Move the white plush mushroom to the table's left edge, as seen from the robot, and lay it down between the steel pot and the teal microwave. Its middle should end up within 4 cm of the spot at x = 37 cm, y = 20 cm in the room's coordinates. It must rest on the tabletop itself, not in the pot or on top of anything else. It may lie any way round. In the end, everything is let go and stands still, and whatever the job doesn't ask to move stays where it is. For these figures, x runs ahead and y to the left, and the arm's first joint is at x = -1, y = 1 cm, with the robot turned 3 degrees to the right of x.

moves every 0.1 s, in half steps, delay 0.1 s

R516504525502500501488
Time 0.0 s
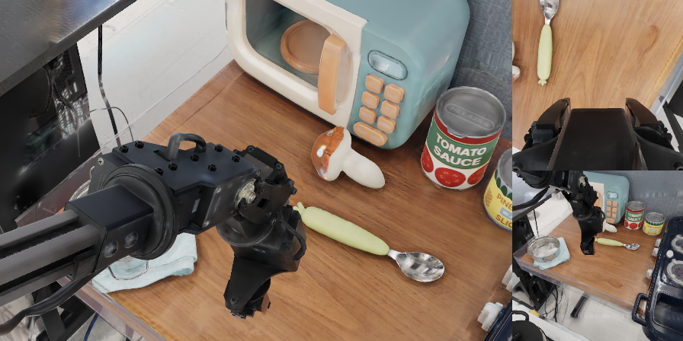C553 R502626320517597519532476592056

R535508549506500499488
R534512545504502499493
R534512547506502499500
R540512556506500499500
R544514563506502499500
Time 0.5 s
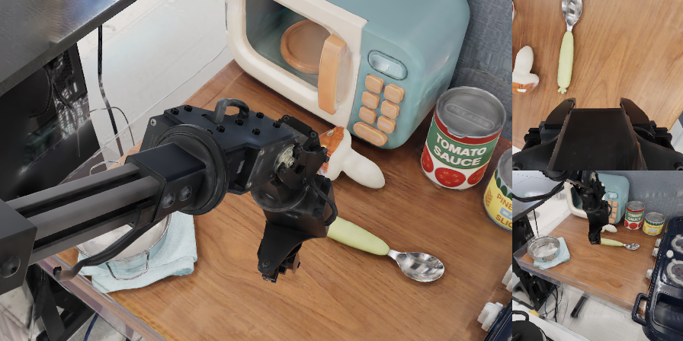C553 R509627330517596522533474591045

R528512538
R527512537504500499500
R537508551506500499500
R543512557506502499500
R538516555504502501500
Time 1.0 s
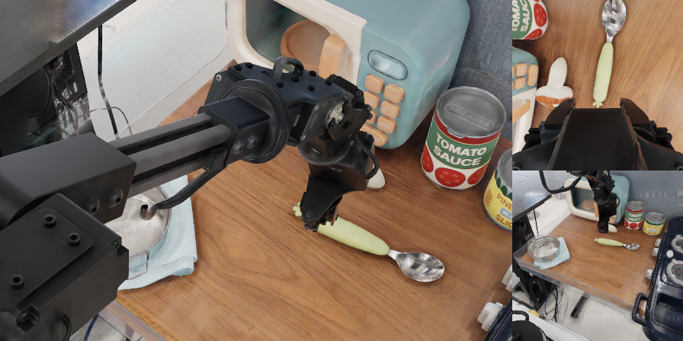C553 R518629342517595526534470589045

R535516549504502501500
R530512540504500499500
R517512520
R513508519502500501500
R515504519504500501500
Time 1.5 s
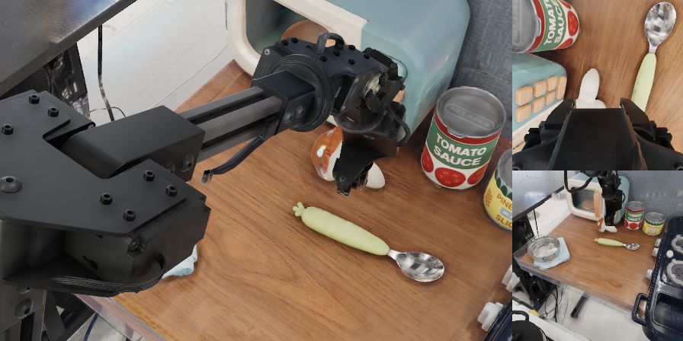C553 R525632353518594530536466587045

R515504519
R513506511502500500500
R509502512
R511500510504500499500
R511502512504500499500
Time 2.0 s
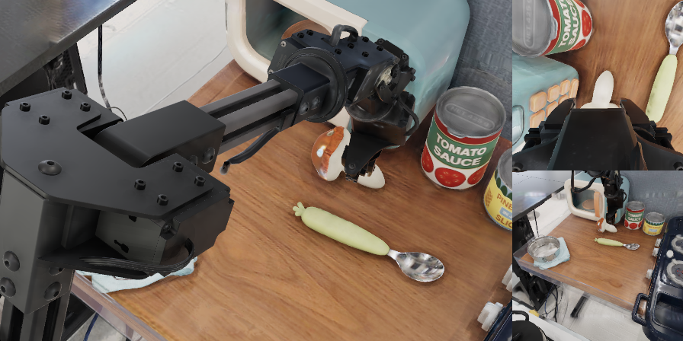C553 R527633357517593532536464586045

R511502512504500499500
R508502506
R507500502506502499500
R505498503508502498500
R504498501
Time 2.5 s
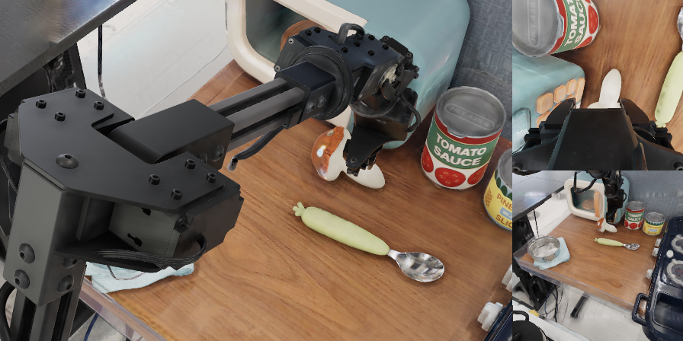C553 R527633359516592535538462584045

R504496501
R506496499
R504496499
R504498499
hold
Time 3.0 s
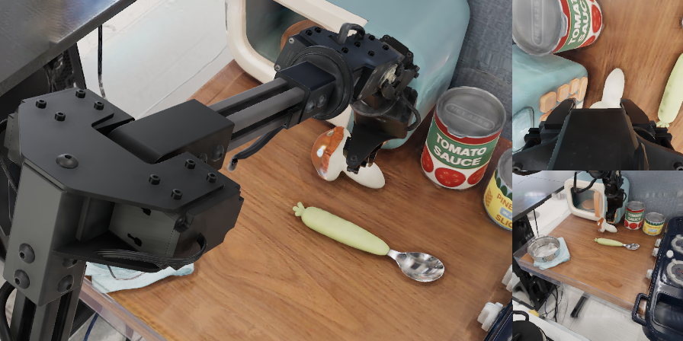C553 R528633360516592536537460584045

hold
hold
hold
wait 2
R497524495500504502500
R498542490500508500500
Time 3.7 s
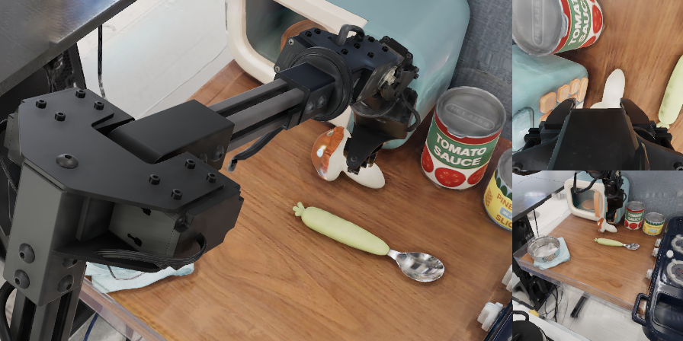C553 R528633360517591537537459584045

R496542491499508502500
R497538495
R500534498
R500532498
R500528500
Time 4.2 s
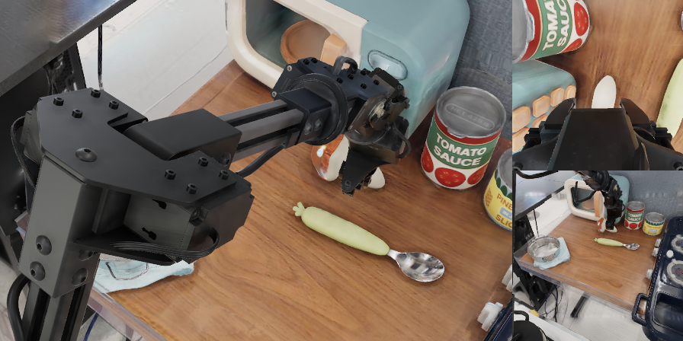C553 R527641359518591537538459583045

R500522500
R499516502
R500518502
R502518501
R500520502
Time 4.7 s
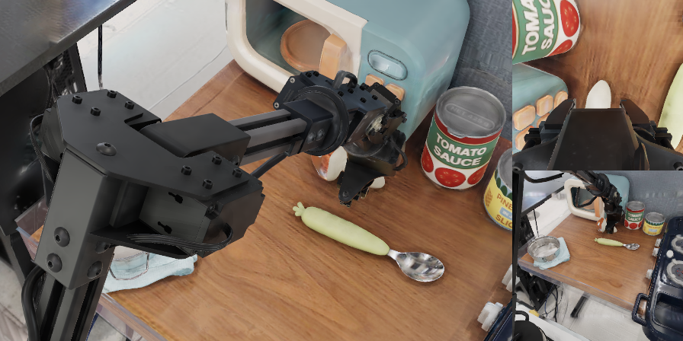C553 R527646359518591536539460583045

R501512504
R501504504
hold
hold
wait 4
R500504502500502500488
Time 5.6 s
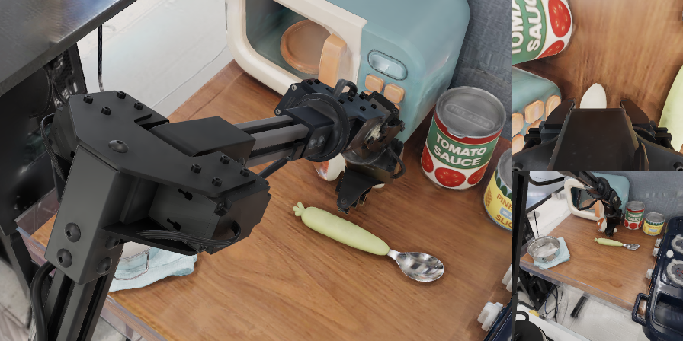C553 R527648359517592536540460583045

R503506503500502498488
R501510504500500498482
R501508506502500500488
R501506504500500500471
R500504502500498498476
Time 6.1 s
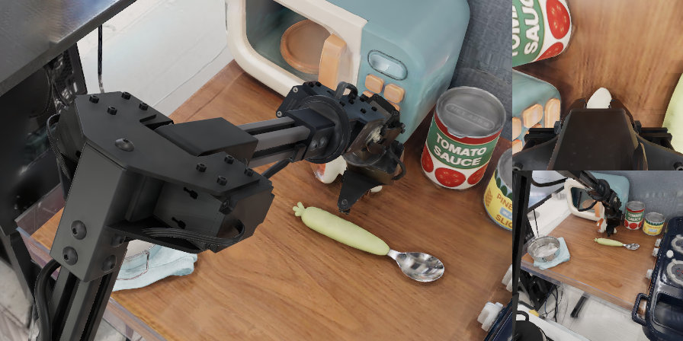C553 R528649360518592536541460582021

R500502500500498498484
R500502500498500500484
R498502499498498500484
R491472488
R484440475
R473418476
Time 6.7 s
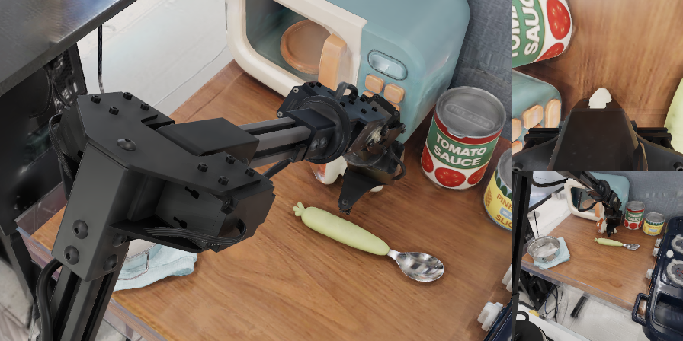C553 R527648359517592536541460582017

R471404480
R479436489
R492470494
R495494495
R495500495
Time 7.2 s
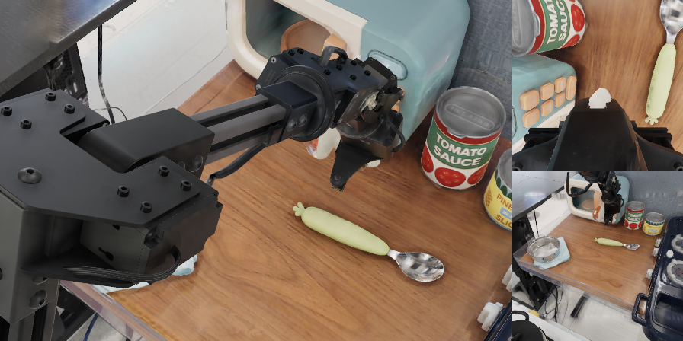C553 R525634356518591538542458580017

R495500495
R495500495
R495498497
hold
hold
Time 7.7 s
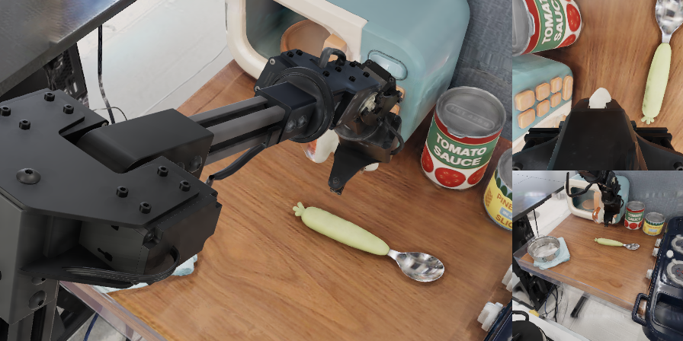C553 R524635355518591537542459581017

hold
hold
R473500515498500500490
R447502527494498501490
R438504534494494501490
R431502537493492504490
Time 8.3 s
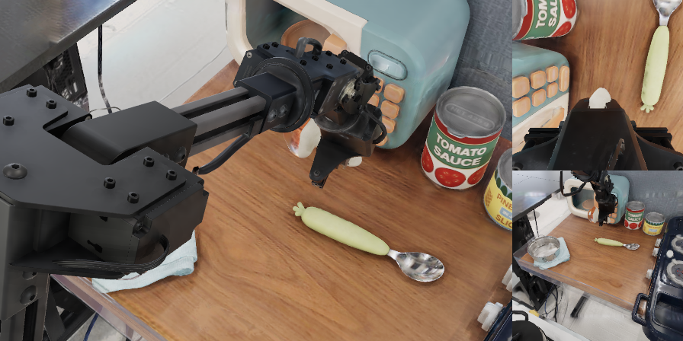C553 R519635358517592534544462581017

R431502539489492505490
R430502542489490505490
R428502544491490504490
R426506543489490505490
R428508542489490505490
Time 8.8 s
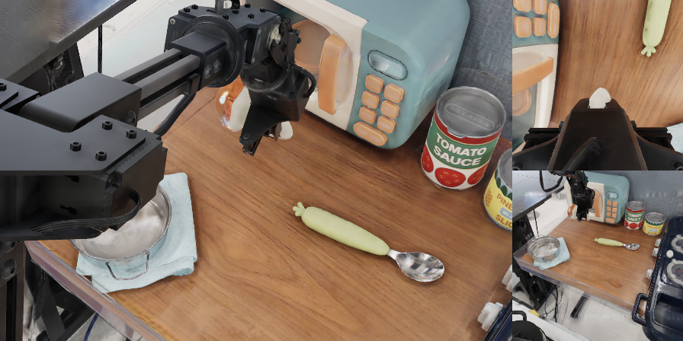C553 R503634365511596526542472586017

R441528537489492505490
R456542529491492504490
R468546520491494504490
R475538514493496504490
R484522510
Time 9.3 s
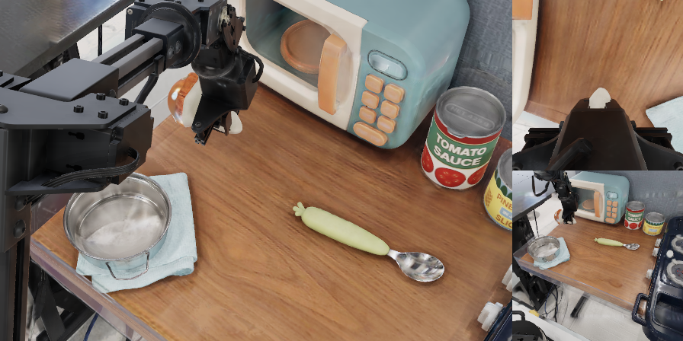C553 R492640371507598518538481590017

R494520508
R498522507
R499522506
R499520506
R499518506
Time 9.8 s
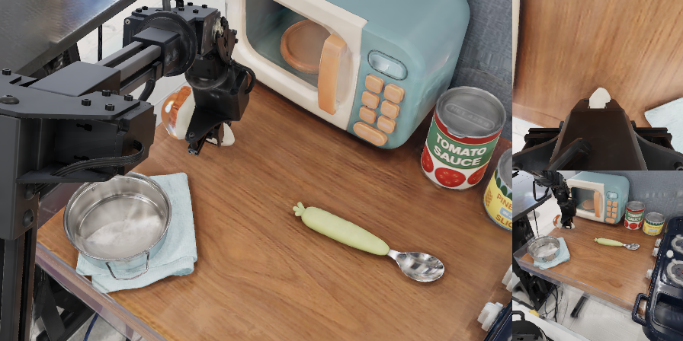C553 R490645371505599515538484591017

R499520506
R499520506
R499516506
R499512506
R501508506
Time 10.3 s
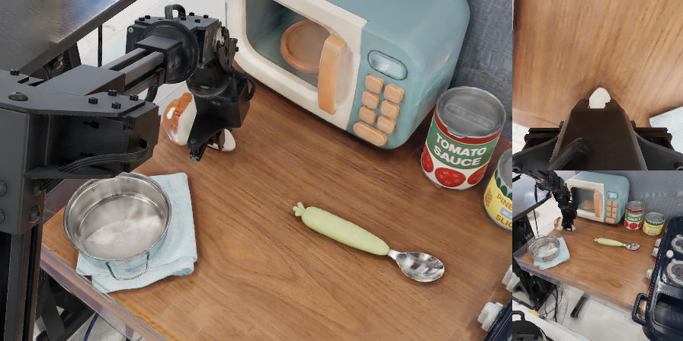C553 R490648372505599515538484591017

R501504506
R499504506
R499504504
R499504506
R499502504
hold
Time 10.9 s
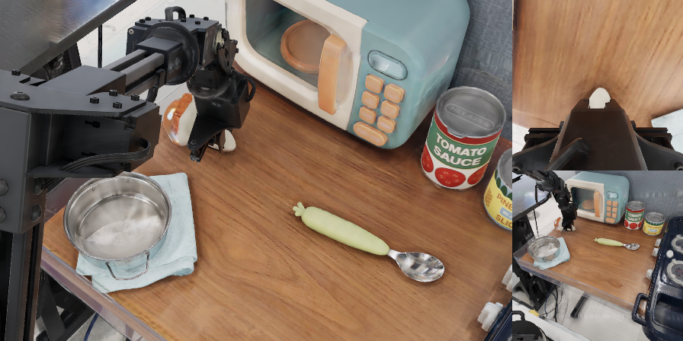C553 R490649372506599516537483591017

hold
hold
R502502500498500500525
R500500500500500500525
R500502498500500500519
R500500500
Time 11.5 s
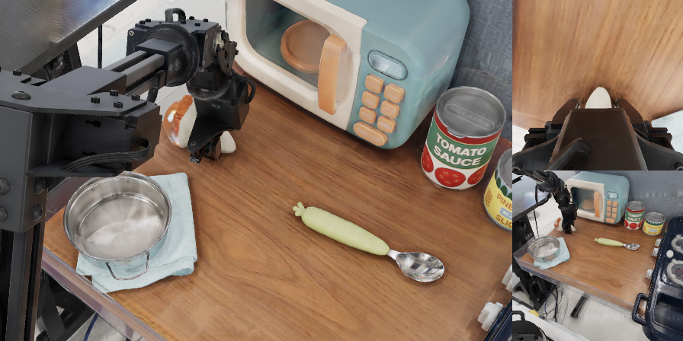C553 R490649372506599516537483591038

hold
hold
hold
R502462500500500500517
R502424500500500500517
R502404500500500500510
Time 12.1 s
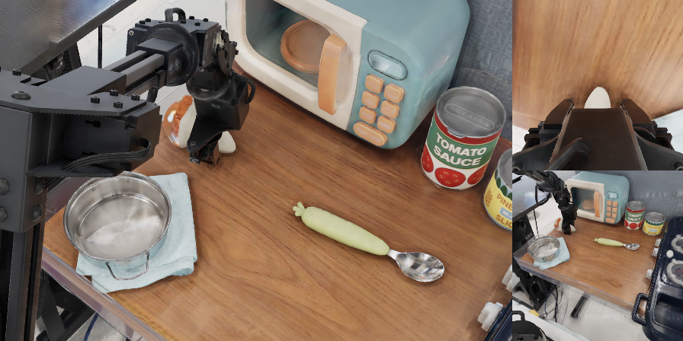C553 R490647372505599514538485591051

R502388508
R503430503
R500470502
R498492499
R498496499
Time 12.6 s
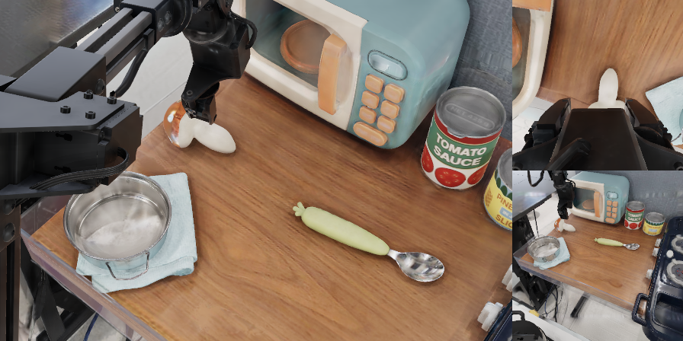C553 R491632373506598517538482591055

R499498496
R500496498
hold
hold
hold
hold
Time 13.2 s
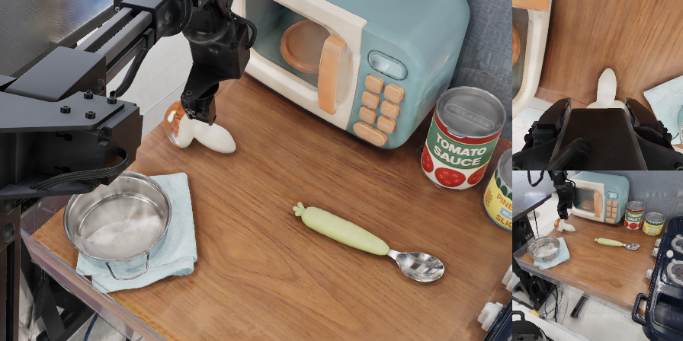C553 R491632372506599516538483591055

hold
hold
hold
hold
hold
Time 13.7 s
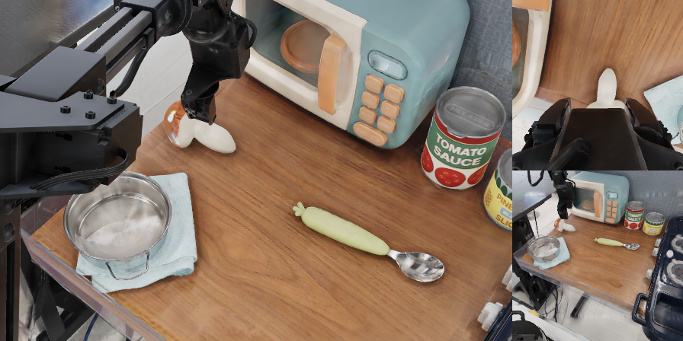C553 R491631372506599516538483591055

hold
hold
hold
hold
hold
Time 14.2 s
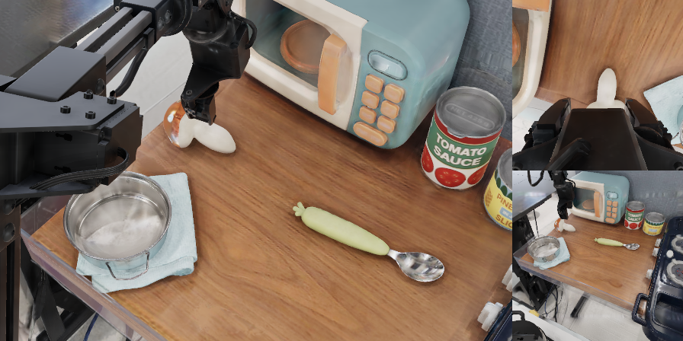C553 R491631372506599516538483591055

done
